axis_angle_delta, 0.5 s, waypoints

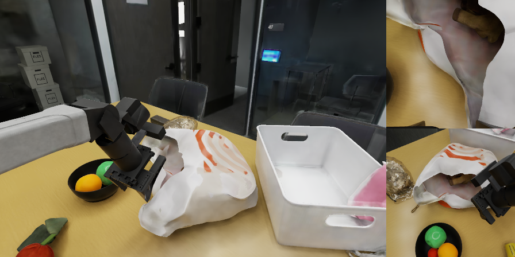R 326 28 120, 42 6 -91, 8 -100 -3, 74. Camera 72 -319 510, 74 49 -46, 54 -84 -2

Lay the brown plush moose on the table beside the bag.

position: 13.5 -5.4 1.5; rotation: 0.06 -0.30 -0.95 41.1
